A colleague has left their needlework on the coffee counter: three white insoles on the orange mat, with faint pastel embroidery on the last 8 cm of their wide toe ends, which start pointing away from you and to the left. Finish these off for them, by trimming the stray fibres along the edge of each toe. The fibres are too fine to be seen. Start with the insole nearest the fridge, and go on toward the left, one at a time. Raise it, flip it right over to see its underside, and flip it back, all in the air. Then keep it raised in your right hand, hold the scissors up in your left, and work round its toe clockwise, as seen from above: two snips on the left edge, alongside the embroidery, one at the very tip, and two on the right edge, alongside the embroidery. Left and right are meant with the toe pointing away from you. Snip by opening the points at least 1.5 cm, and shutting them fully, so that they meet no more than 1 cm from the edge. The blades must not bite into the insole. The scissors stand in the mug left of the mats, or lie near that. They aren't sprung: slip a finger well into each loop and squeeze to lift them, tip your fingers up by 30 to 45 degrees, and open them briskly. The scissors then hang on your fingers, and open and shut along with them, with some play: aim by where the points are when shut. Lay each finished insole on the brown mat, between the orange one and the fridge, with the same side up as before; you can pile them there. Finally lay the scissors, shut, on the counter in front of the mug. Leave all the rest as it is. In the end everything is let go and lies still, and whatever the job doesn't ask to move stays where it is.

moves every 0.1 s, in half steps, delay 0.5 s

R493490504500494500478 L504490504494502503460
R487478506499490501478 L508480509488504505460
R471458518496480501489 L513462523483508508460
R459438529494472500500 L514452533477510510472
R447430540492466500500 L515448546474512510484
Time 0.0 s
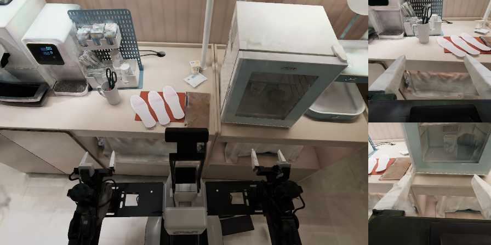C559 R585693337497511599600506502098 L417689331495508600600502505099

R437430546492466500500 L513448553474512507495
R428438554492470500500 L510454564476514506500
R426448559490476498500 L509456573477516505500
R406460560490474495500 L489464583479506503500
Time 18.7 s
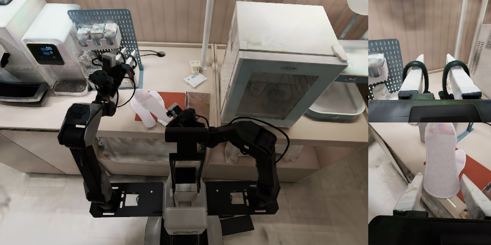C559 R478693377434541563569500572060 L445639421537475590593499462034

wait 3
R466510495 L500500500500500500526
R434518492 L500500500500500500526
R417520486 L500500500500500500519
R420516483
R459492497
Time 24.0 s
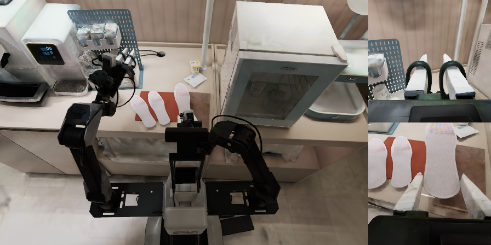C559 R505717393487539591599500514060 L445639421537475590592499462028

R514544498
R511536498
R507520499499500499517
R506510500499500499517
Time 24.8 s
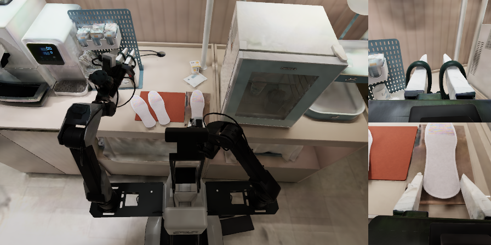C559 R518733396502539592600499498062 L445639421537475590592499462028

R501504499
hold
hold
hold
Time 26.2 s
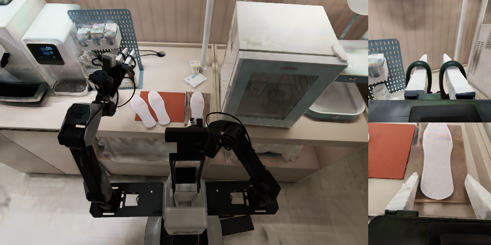C559 R520730395504541591600496498075 L445639421537475590592499462028

R367492507500464503500
R385502510501470504500
R406512512501478504500
R446526509500488500500
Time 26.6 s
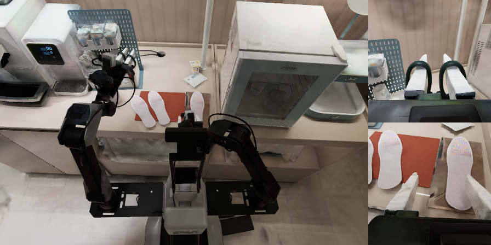C559 R502721396487541590599498515075 L445639421537475590592499462028

R477528505
R491514502
R496502501
R496494501
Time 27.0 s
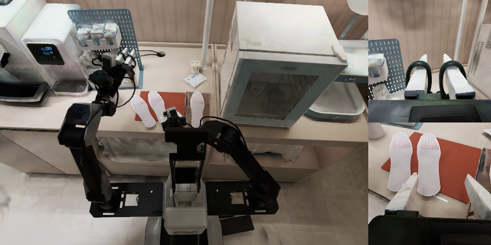C559 R479721398467541585593500536075 L445639421537475590592499462028

R494492500
R494492500
R496492498
R497496500
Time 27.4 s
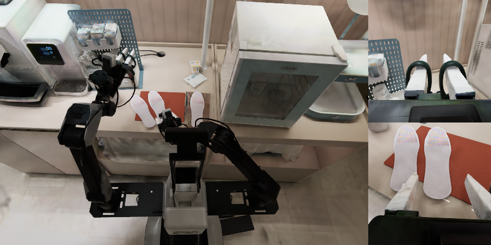C559 R474727399464542583592499540075 L445639421537475590592499462028

hold
hold
hold
hold
R499506501500500500491
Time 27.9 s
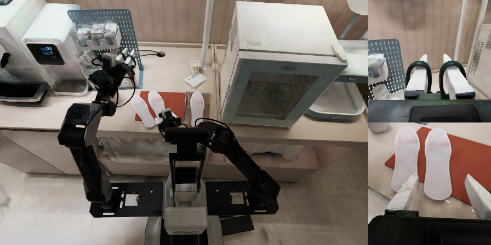C559 R474726399464541584592499540075 L445639421537475590592499462028

R497512503500500500491
R494528508500500500495
R492544510
R495552507
R500550503
R501536501
R503526503
R503514503500502500477
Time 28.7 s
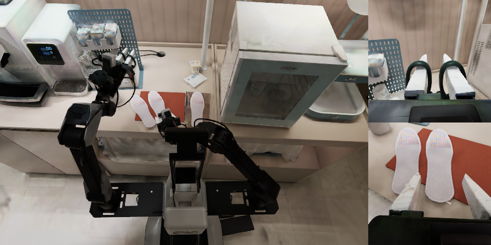C559 R473728400463540584592500540067 L445639421537475590592499462028

R503508503500502500477
R504508502499500499489
R504508502
R504508502
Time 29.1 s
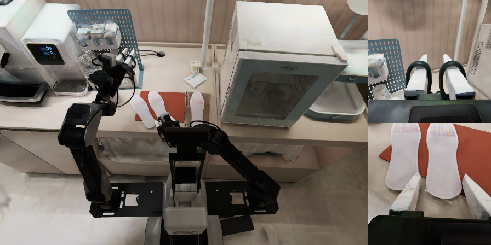C559 R472736400463541584592500540067 L445639421537475590592499462028

R504506502
R504506502
R504506502
R504506502
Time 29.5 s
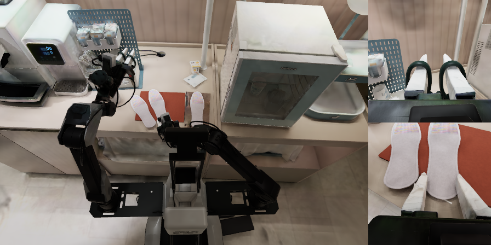C559 R471736400463540584592500540045 L445639421537475590592499462028

R503504500
hold
hold
R500492500
R500482500
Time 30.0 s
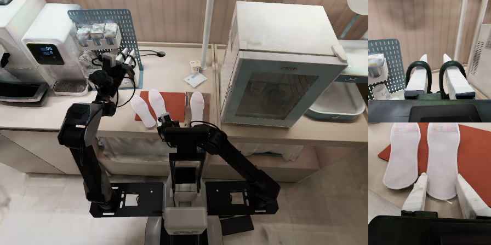C559 R472736400463540584592500540045 L445639421537475590592499462028

R503478503500504500527
R504476504500508503527
R500482503500506503515
R496484501
R496494501
R497504500
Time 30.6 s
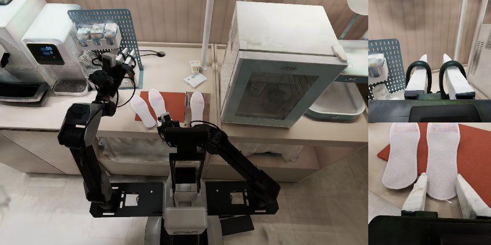C559 R472736400464541584592499540051 L445639421537475590592499462028

R496508498
R496514498
R497504500
hold
